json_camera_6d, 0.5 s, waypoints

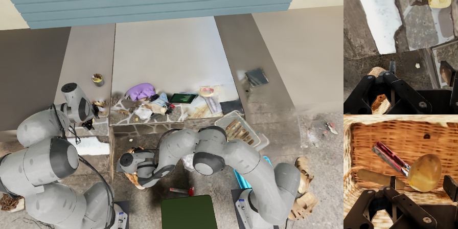R -220 370 1300, 0 44 90, 69 64 -32, 73. L -450 52 1204, 2 50 86, 23 -84 49, 70. Camera 1378, -2 -50 -87
{"right": {"position": [-0.220, 0.370, 1.300], "rotation": [0.719, -0.624, 0.305, 0.695, 0.645, -0.319], "gripper": 0.073}, "left": {"position": [-0.450, 0.052, 1.204], "rotation": [-0.973, -0.189, 0.129, 0.228, -0.843, 0.487], "gripper": 0.070}}

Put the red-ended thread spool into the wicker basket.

{"right": {"position": [-0.203, 0.309, 1.178], "rotation": [0.720, -0.624, 0.304, 0.694, 0.641, -0.329], "gripper": 0.072}, "left": {"position": [-0.450, 0.052, 1.204], "rotation": [-0.973, -0.189, 0.128, 0.228, -0.843, 0.487], "gripper": 0.070}}
